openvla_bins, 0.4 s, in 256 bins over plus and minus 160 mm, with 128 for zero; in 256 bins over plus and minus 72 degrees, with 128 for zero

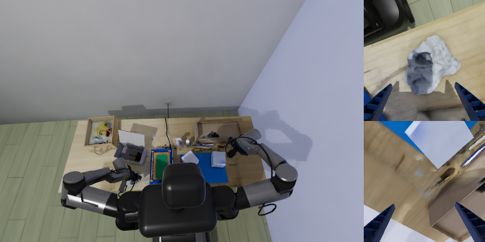R 386 197 1147, 5 37 93, -69 -66 30, 101. L -361 417 1184, -2 50 86, -96 -26 13, 99. Camera 1299, -1 -44 -90

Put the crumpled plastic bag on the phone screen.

128 128 128 128 128 128 255 127 138 151 129 128 128 242
